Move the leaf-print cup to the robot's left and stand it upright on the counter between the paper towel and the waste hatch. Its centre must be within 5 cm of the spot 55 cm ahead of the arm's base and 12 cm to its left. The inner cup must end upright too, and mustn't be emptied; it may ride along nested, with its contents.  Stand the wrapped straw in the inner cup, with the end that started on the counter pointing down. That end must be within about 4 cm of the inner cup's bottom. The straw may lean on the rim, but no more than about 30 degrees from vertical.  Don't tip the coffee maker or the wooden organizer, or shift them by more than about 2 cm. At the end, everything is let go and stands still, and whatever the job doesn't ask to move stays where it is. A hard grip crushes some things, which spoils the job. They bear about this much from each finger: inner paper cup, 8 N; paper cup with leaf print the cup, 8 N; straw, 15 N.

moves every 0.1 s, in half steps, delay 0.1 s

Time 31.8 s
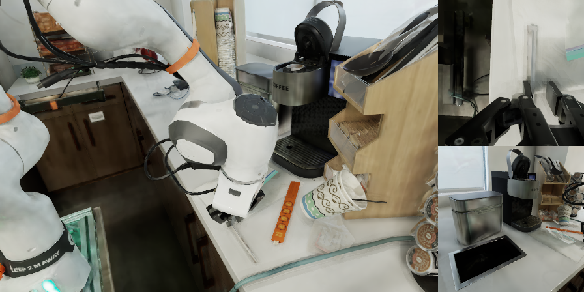C529 R499620372486594530590500544026e422477351

R513420492500500502540
R520402485498502502540
R523396476496502503540
R516414471494502503540
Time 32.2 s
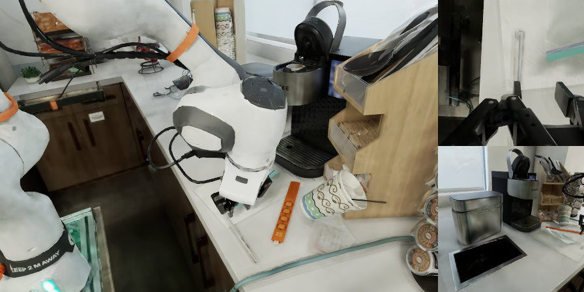C529 R503611373486594532590498544053e419476351

R508434471494502503536
R496460474493502505527
R488480475493502505519
R485488478493502507510
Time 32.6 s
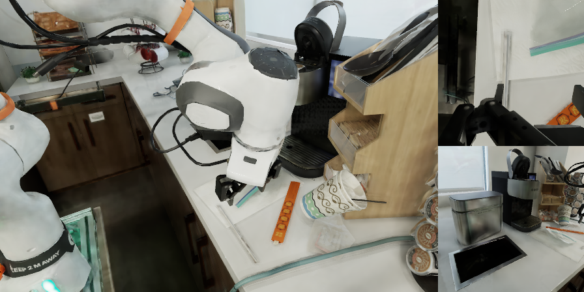C529 R506603372487594532590497544087e415475351

R485492478493502505500
R485492478493502505500
R485492478493502505500
R487490482495500505500
